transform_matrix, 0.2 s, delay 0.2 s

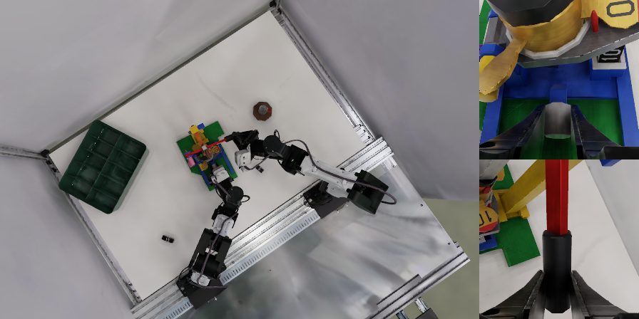R 359 -101 185, 70 63 -32, 66 -43 61, 20. L 326 22 40, 96 -11 -26, -12 -99 0, 18. Camera 205 -15 1425, 6 -4 -100, -56 -83 0
right matrix: -0.251 0.663 0.705 0.359 0.644 -0.430 0.633 -0.101 0.723 0.613 -0.319 0.185; gripper: 0.020
left matrix: 0.255 -0.116 0.960 0.326 -0.031 -0.993 -0.111 0.022 0.966 -0.001 -0.257 0.040; gripper: 0.018

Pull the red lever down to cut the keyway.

right matrix: -0.299 0.649 0.699 0.360 0.574 -0.463 0.675 -0.092 0.762 0.603 -0.234 0.178; gripper: 0.000
left matrix: 0.256 -0.115 0.960 0.326 -0.030 -0.993 -0.111 0.022 0.966 -0.001 -0.257 0.040; gripper: 0.000
